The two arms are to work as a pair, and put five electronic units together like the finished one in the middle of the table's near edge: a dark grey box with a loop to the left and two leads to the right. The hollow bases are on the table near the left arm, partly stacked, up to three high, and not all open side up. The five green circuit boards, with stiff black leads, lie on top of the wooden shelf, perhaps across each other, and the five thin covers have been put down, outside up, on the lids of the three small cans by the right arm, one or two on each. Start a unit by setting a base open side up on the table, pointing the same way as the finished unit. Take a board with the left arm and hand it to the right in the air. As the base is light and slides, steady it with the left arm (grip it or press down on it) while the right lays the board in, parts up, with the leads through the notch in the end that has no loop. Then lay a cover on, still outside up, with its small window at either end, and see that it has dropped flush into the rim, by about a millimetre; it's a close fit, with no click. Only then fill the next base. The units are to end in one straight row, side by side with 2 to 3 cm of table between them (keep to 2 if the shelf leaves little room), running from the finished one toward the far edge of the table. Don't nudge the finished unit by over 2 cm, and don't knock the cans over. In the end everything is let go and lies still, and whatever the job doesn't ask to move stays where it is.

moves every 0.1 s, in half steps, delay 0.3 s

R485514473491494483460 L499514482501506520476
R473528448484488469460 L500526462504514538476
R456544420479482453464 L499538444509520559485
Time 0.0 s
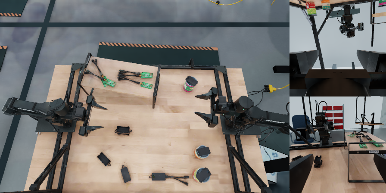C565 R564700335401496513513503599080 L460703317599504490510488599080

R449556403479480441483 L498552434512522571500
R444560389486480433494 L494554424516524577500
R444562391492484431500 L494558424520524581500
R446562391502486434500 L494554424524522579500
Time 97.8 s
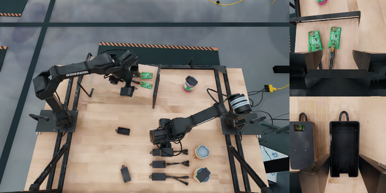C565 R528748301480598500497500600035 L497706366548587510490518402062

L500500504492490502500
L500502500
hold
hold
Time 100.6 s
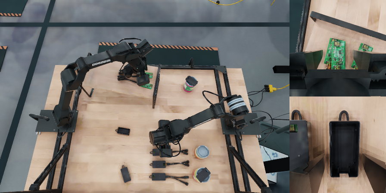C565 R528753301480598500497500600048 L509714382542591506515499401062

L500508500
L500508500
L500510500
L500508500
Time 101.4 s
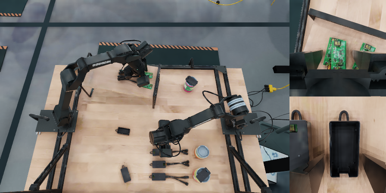C565 R528753301480598500497500600048 L509716383543590506515500401062

hold
hold
hold
R502474502500500502500 L500500500
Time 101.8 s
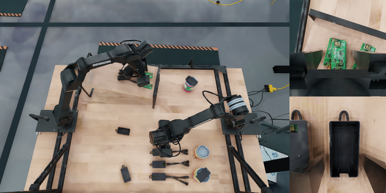C565 R528753301480598500497500600048 L509716383543590506515500401062

R506448504500500504500 L500496500
R523426523500500530485 L498498502500500500460
R542418542499500552485 L500496500502500498460
R549428549499500556490 L500498500502500498460
R542434542499500552500 L500498498500500500469
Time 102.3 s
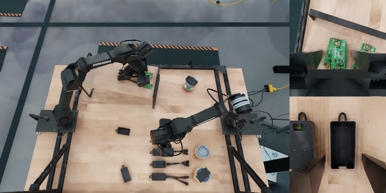C565 R529746302476597499498500600045 L509716383542590506515499401056

R534456534500502538500 L498500498500500500469
R525468525500502528500 L500498498500500500469
R513484513499500514500
R506496504
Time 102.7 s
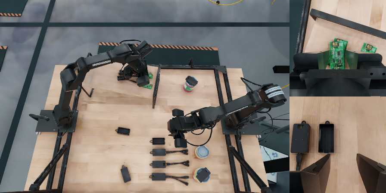C565 R537733310444583498498500600033 L509716383543590507515500401032

hold
hold
hold
hold
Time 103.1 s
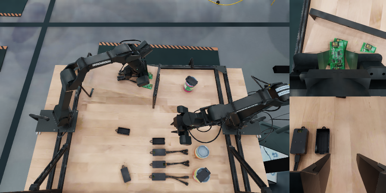C565 R540729313436577499498500600033 L509716383542590506515500401032

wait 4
L502500500500500500531
L500502500500500500531
L500500500500500500527
L500500500500500500508
hold
hold
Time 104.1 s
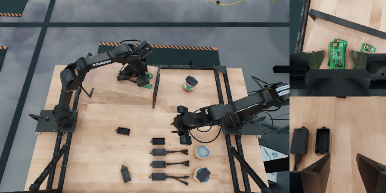C565 R540729313436577499498500600033 L509716383543590506515500401055

hold
L498482504
L496466504
L485458513
L475466523
L473478523
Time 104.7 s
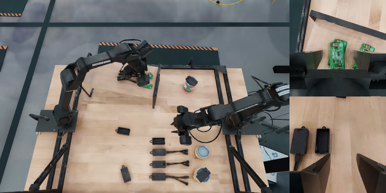C565 R540729313436577498498500600033 L509714383543590506515500401062

L481484517
L489494509
L496496504
hold
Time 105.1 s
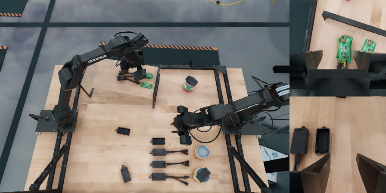C565 R540729313436577498498500600033 L504708387543590507515500401062

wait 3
L511506487498502500500
L523512475498504500500
L528522469498506502500
L526526471
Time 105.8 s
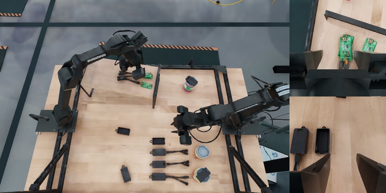C565 R540729313436577498498500600033 L504707387543590506515500401062

L515526485
L506524492
L500516500
L498506502
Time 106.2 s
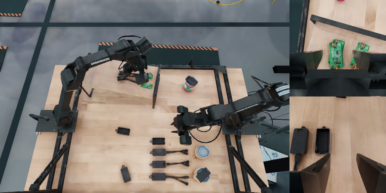C565 R540729313436577498498500600033 L509711381543590504511499401062

hold
hold
hold
hold
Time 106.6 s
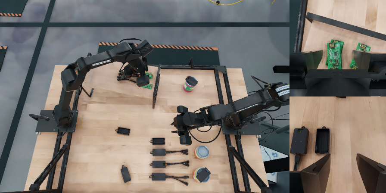C565 R540729313436577498498500600033 L509714381542590504511499401062

hold
L500504500
L500508500
L500512498
L500510500
L498510498
L498508498
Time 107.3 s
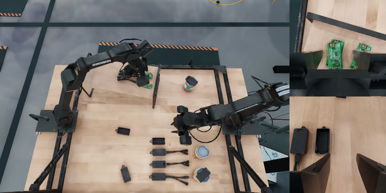C565 R540729313436577498498500600033 L509714381542590504512499401062

L500508500
L500508500
L500508500
L500510500
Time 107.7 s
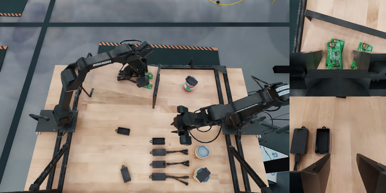C565 R540729313436577498498500600033 L509716381542591504512499401062

L500500500
L500500500
L500502500
hold
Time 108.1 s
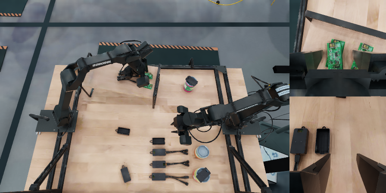C565 R540729313436577498498500600033 L509716381543590505512500401062

hold
hold
L498498500
L498494500
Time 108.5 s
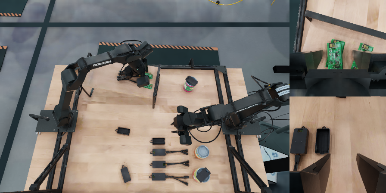C565 R540729313436577498498500600033 L510716382543590504512499401062

L500496498500500500460
L500498500500500498460
L500500500500500498460
L500500500500500500470
L500500500500500500470
L500498500500500500470
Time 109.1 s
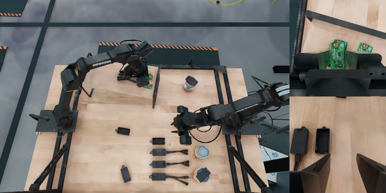C565 R540729313436577498498500600033 L509716381543590504512499401031

hold
hold
hold
hold
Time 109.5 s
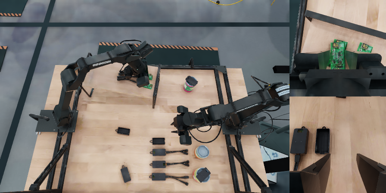C565 R540729313436577498498500600033 L509716381543590504512499401031

hold
L500492500
L502486500
L500484500
L500486500
L500492500
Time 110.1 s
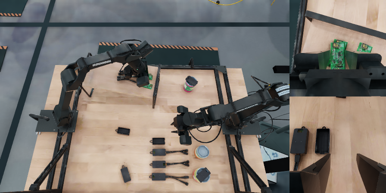C565 R540729313436577498498500600033 L509715381543590504512499401031

L500496500
hold
hold
hold
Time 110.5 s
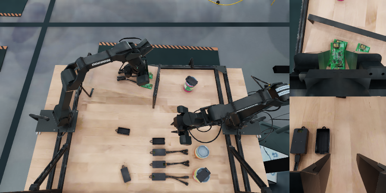C565 R540729313436577498498500600033 L509712381543590504512499401031

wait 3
L502506500
L502514500
L500518500
L500518500
L500510500
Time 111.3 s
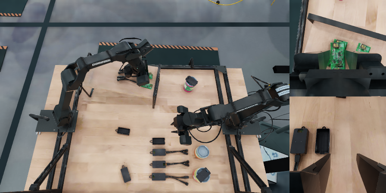C565 R540729313436577498498500600033 L509713382543590504512499401031

hold
L500500502502500500514
L500500500500500500509
L500502500500500500508
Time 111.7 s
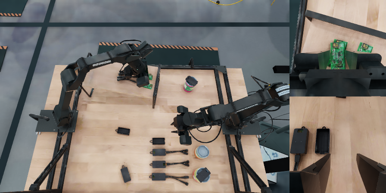C565 R540729313436577498498500600033 L509716381543590504512499401031

hold
hold
hold
L498498500
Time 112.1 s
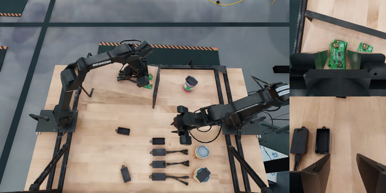C565 R540729313436577498498500600033 L509716382543590504512499401040

L500492500
L500494500
L500496500
hold
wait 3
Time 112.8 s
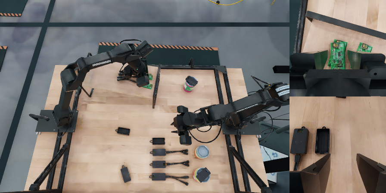C565 R540729313436577498498500600033 L509715381543590504512499401040

hold
L502498502
hold
L500498500500500500461
L500500498500500500461
L498502500500500500472
L500502500500500500472
L500502500500500502472
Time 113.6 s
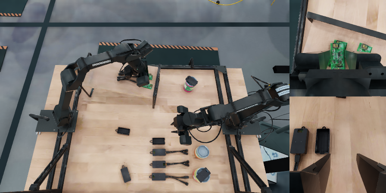C565 R540729313436577498498500600033 L509715382543590504512499401030

hold
hold
hold
hold
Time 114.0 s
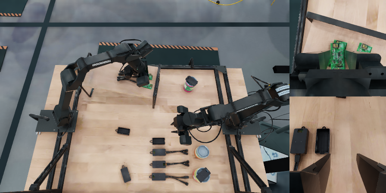C565 R540729313436577498498500600033 L509715381543590504512499401030

hold
L498488502
L500474500
L496460492502508500490
L495452482506520500490
L490468455514550505490
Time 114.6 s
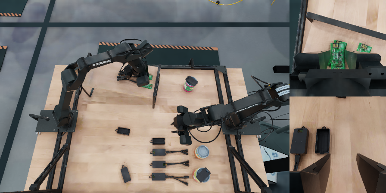C565 R540729313436577498498500600033 L509714381542590504512499401030

L486484431522576507490
L482498419526588507490
L482500419526590507490
L484500419524590505490
